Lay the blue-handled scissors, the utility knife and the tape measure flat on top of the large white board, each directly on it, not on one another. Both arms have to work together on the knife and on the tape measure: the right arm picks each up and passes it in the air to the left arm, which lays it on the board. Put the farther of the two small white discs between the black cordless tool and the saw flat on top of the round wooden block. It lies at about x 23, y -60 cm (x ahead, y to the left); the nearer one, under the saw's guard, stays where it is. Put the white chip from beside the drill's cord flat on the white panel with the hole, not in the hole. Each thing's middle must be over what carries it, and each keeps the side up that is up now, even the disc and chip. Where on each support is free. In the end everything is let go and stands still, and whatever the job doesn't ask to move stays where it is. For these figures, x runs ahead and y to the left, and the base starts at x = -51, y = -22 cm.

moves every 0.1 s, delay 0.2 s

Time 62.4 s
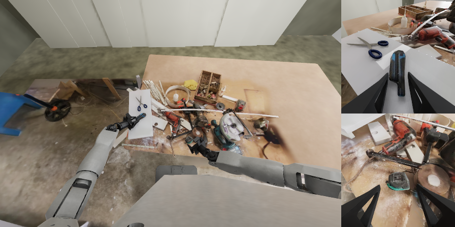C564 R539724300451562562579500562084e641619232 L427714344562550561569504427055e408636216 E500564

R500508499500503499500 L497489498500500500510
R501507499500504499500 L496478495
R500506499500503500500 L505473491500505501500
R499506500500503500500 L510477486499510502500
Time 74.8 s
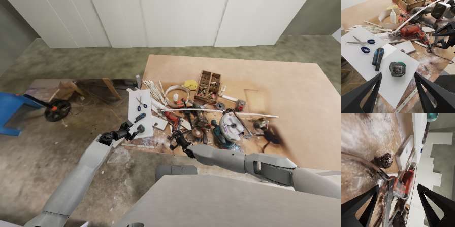C564 R505723319446543573474410534088e614634244 L434693316552567554569505428076e394622184 E500564

R497503499 L500491490
R497501501 L499493492
R497501502 L498495492
R497501502 L498496493
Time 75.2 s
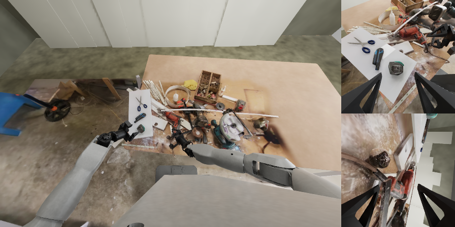C564 R504724319446543573474410534088e613635244 L434690314552567553569505428076e393620182 E500564

R497501502 L499496493
R497500502 L499495493
R498500501 L499497494
L499500495
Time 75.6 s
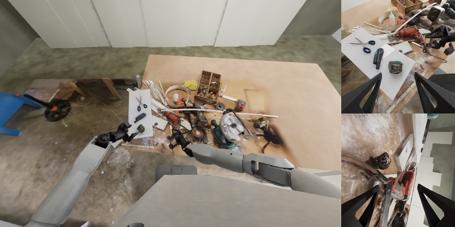C564 R504725319446543572473410534088e612635244 L434687313552567553569505428076e392619181 E500564

L499502497
L499501497
L499501497
L499501498
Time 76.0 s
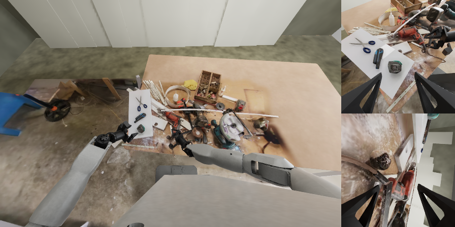C564 R503725319446544572473410534088e612635244 L434686312552567553569504428076e391618180 E500564

L499502498
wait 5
R500501500
R500502501
R500503501
R501504501
R503503495
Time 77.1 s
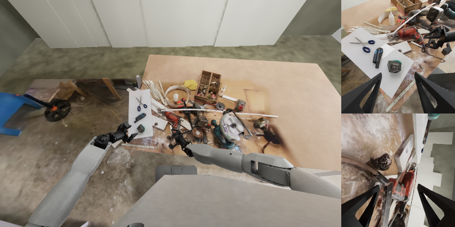C564 R503725319446544572473410535088e611635244 L434687311552567553569504428076e391618180 E500564

R505502489
R507501486
R508502483
R510504483
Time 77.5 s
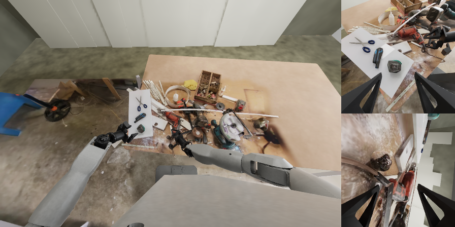C564 R503726318446543572474410534088e611636243 L434687311552567553569504428076e391618180 E500564

R510503485
R508501485
R507500485
R506502490
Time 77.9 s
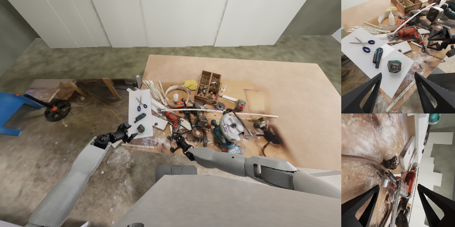C564 R506727312446544572474410535088e614635240 L434687311552567553569504428076e391618180 E500564

R506502491
R505501491
R506502490
R504502492
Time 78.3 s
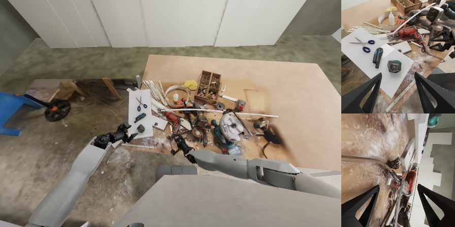C564 R507727308446543572474410535088e616635238 L434687311552567553569504428076e391618180 E500564

R504502493
R505502493
R506503491
R506503490
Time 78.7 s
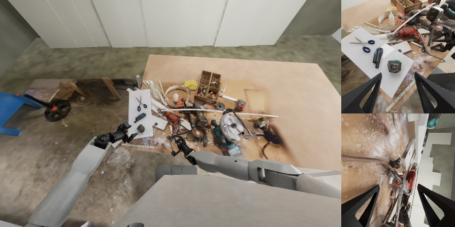C564 R508727306446543572474410534088e617635237 L434687311552567553569504428076e391618180 E500564

R505503493
R504503495
R503503497
R502503497
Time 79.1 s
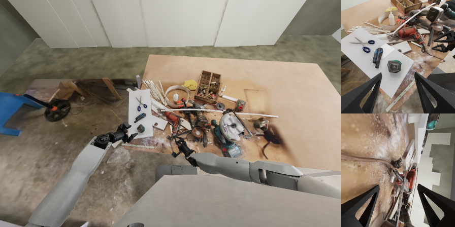C564 R509727304446542572474409534088e618635236 L434687311552567553569504428076e391618180 E500564

R502503497
R500500500
R500500500
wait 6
R499497503
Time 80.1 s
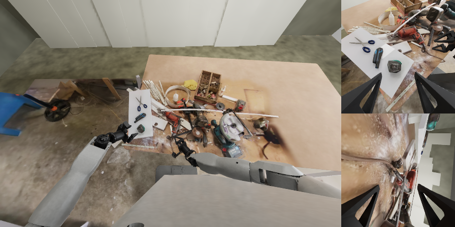C564 R509727304445543572474410534088e618635236 L434687311552567553569504428076e391618180 E500564

R498493507
R496493513
R493492520
R490493525
R489495525
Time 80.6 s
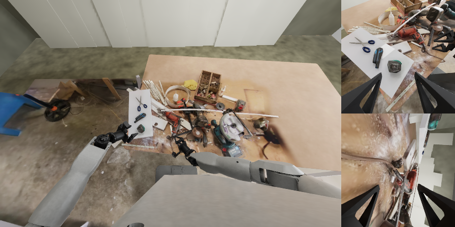C564 R509727305446545571473411535088e618634237 L434687311552567553569504428076e391618180 E500564

R490496518
R490495514
R492497513
R494498513
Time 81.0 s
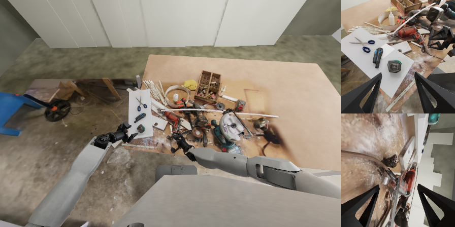C564 R507725312446544572473410535088e615635241 L434687311552567553569504428076e391618180 E500564

R494497511
R495496509
R495497509
R495498509
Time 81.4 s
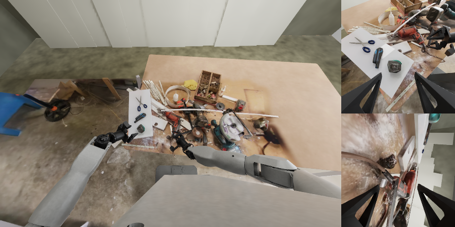C564 R505726315446545571472410535088e614635242 L434687311552567553569504428076e391618180 E500564

R495497510
R494496510
R496496508
R497497505
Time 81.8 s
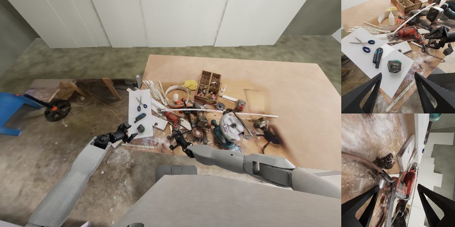C564 R504726317446545571472410535088e613635243 L434687311552567553569504428076e391618180 E500564

R497497503
R497498503
R497498503
R498498502
R499498501
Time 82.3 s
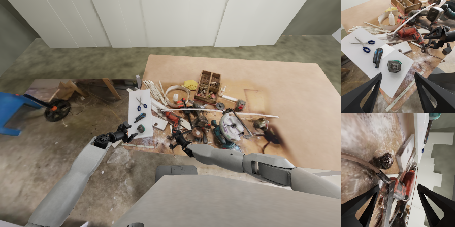C564 R504726318446544572472410535088e612635244 L434687311552567553569504428076e391618180 E500564

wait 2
R500499500
R500498500
R500497501
R500495502
R499496504
R499499505
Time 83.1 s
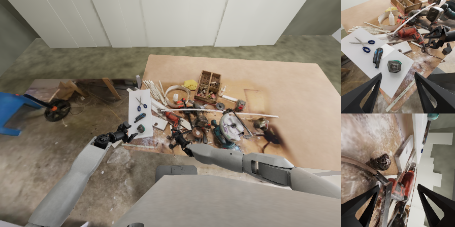C564 R503725319446544572473410535088e612635244 L434687311552567553569504428076e391618180 E500564

R500500504
hold
hold
hold
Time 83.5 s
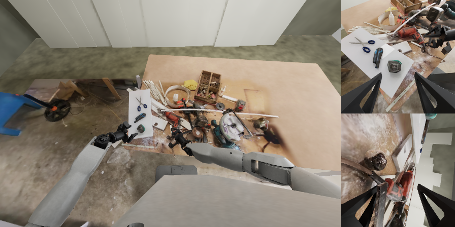C564 R503723320446543572473410534088e612635245 L434687311552567553569504428076e391618180 E500564

hold
R501502499
R501504499
R501506500
R502507500
R500505499
R498504499
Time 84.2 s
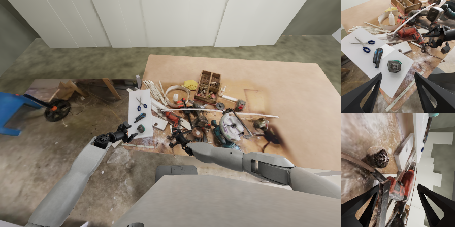C564 R504725321446544572472410535088e611635245 L434687311552567553569504428076e391618180 E500564

R498505498
R499505498
R499505498
R500505497
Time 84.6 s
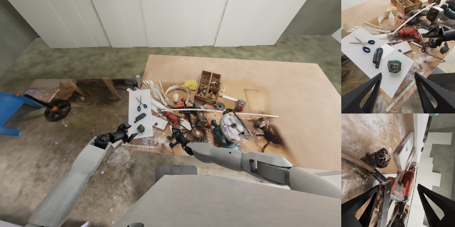C564 R504726321446543572473410533088e611635245 L434687311552567553569504428076e391618180 E500564

R501505496
R502506495
R502506494
R503506494
R504507492
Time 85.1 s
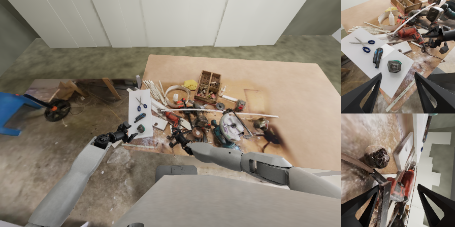C564 R504726322446542573474409533088e610636245 L434687311552567553569504428076e391618180 E500564

R504508490
R504508487
R505508484
R505509481
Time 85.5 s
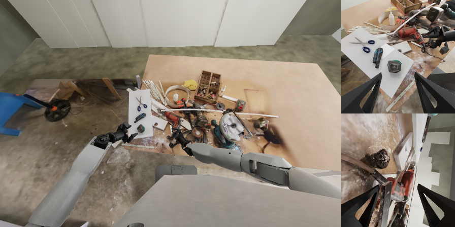C564 R504726321446541573475409532088e610636244 L434687311552567553569504428076e391618180 E500564

R508510479
R509510478
R510511477
R511512477
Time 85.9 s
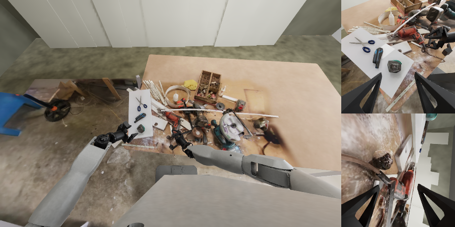C564 R504726317445540573476408532088e612636242 L434687311552567553569504428076e391618180 E500564

R511512478
R510513481497500499500
R509513482497500498500
R509513483497500498500
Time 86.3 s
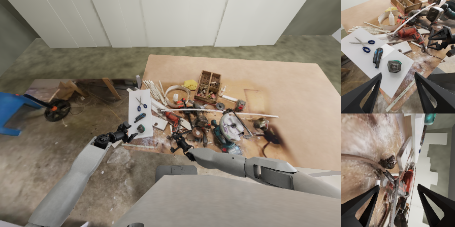C564 R506726312445539574476408531088e614636240 L434687311552567553569504428076e391618180 E500564

R509513482496500498500
R510514483496500497500
R510514483496500497500
R509514483496500497500
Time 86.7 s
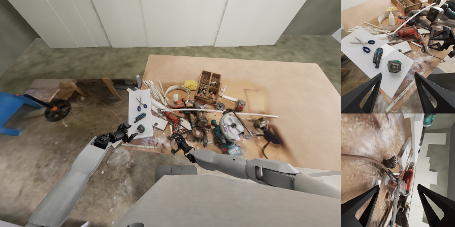C564 R507726310444538574477408531088e615636238 L434687311552567553569504428076e391618180 E500564

R509514483497500498500
R508514485497500498500
R508515487496500497500
R508515489496500497500
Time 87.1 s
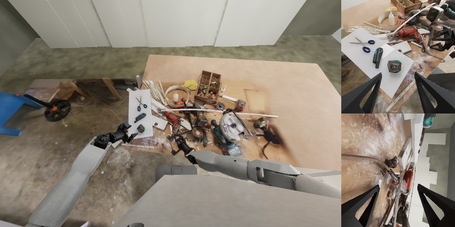C564 R508725308444538574477407530088e616635237 L434687311552567553569504428076e391618180 E500564

R507515489496500497500
R500500500500500500500
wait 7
R501496497
R502491496
R505487489
R506483484
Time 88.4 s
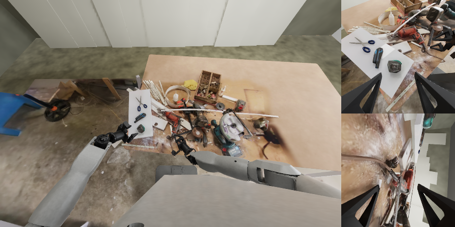C564 R508725307444539573477408531088e617635236 L434687311552567553569504428076e391618180 E500564

R504485488498506506500
R499489494493511511500
R496492498490516514500
R492492500489517516500
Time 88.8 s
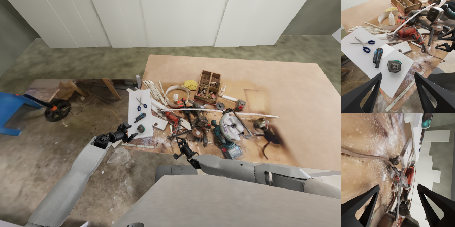C564 R514724301449543575483410540088e621634231 L434687311552567553569504428076e391618180 E500564

R489490501489518518500
R490492499488519518500
R492494499488519517500
R492494500489519517500
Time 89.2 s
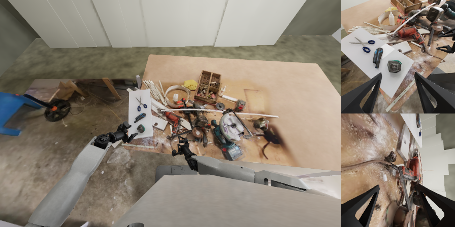C564 R514723301459547578510417556088e619637224 L434687311552567553569504428076e391618180 E500564

R492494502489519516500e485508484
R492494502488519516500e485508486
R492493504488519516500
R494491508490520516500
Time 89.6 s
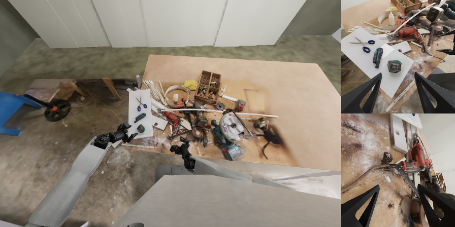C564 R513724300469556577543436564088e613640215 L434687311552567553569504428076e391618180 E500564

R493494504489520516500
R493496501488519516500
R493496501488519516500
R495495503488520516500
